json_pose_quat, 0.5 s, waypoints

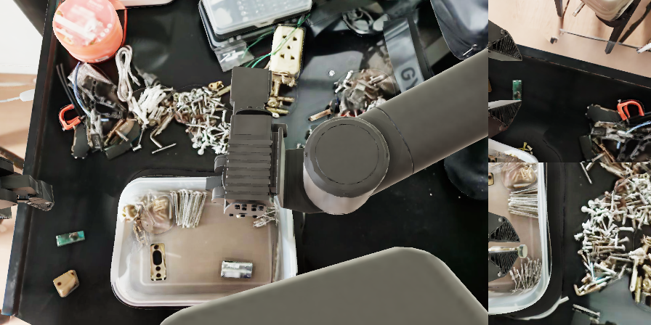R 265 2 81, 3 8 -100, -25 -97 -9, 11. L 308 302 113, 0 0 -100, 3 -100 0, 49. Camera 142 21 802, 24 -5 -97, -19 -98 0
{"right": {"position": [0.265, 0.002, 0.081], "rotation": [0.042, -0.991, 0.125, -0.010], "gripper": 0.011}, "left": {"position": [0.308, 0.302, 0.113], "rotation": [0.000, 1.000, 0.015, -0.001], "gripper": 0.049}}

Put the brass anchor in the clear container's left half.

{"right": {"position": [0.188, 0.108, 0.059], "rotation": [0.069, -0.988, 0.137, -0.007], "gripper": 0.000}}
